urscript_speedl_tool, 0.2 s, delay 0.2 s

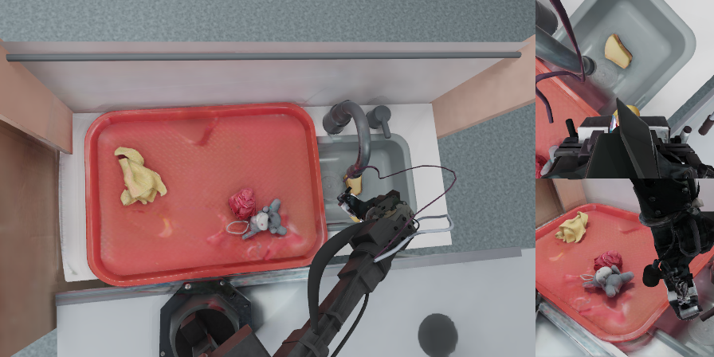R 250 603 33, 12 98 14, 75 0 -66, 18. Camera 760, 16 98 15, 99 -16 0

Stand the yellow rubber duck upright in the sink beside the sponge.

speedl(in_tool([0.192, -0.008, 0.151, -0.22, 0.02, 1.28]), a=5)
rq_move(186)
